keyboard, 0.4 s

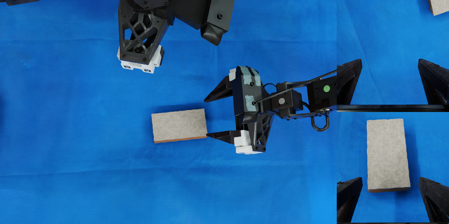R 85 708 159, -77 64 -2, -4 -2 100, 63. L -19 577 258, 10 99 -2, -22 0 -98, 62. Camera 776, 1 97 23, 100 -1 0

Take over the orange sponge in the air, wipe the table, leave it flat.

R> d3 r19
